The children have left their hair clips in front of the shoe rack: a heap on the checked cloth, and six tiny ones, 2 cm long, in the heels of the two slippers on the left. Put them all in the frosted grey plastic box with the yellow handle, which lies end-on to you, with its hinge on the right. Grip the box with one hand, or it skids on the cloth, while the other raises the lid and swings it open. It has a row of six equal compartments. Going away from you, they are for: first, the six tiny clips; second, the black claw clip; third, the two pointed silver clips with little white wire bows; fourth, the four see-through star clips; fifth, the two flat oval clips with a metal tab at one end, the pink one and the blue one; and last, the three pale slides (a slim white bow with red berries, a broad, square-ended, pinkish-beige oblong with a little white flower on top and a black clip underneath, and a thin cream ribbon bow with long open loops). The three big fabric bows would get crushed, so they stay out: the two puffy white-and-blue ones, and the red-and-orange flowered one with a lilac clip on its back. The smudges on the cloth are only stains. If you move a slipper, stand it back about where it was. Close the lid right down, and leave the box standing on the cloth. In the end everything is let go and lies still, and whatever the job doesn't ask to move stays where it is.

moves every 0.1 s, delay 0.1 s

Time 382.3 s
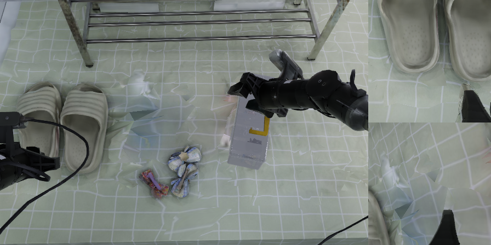C563 R533666352446576537572564473054 L428650309499586551600499503020

R509466488499500501500
R510456485501499502500
R511447484503499504500
R513446484504500504500
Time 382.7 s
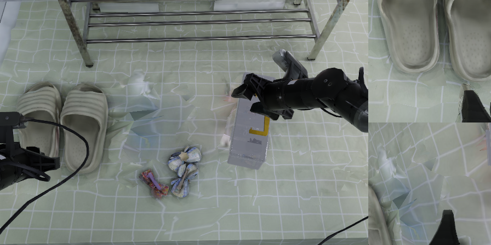C563 R535661347446578533573562472054 L428650309499586551600499503020

R515449481503500503500
R516451479503500502500
R517453477503501501500
R518455476503501501500
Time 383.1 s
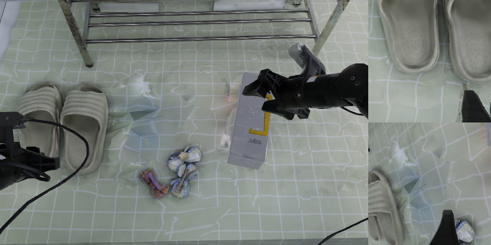C563 R538649341445577533572564473054 L428650309499586551600499503020

R519457474503502501500
R520458472502502500500
R514468481502502500500
R509477489503502501500
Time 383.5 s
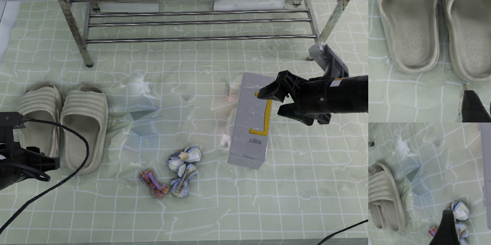C563 R543640333446577533573563472054 L428650309499586551600499503020

R504482497503501501500
R503483499504501502500
R503483500504501502500
R503483500504501502500
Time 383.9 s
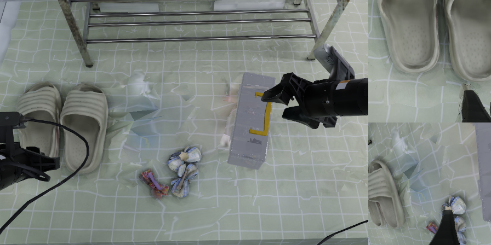C563 R545639331446578533573562472054 L428650309499586551600499503020

R502485500503501502500
R500489500
R499492501
R499496501
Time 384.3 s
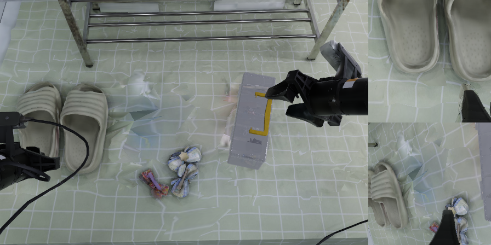C563 R545635331446577535572563473054 L428650309499586551600499503020

hold
hold
hold
hold
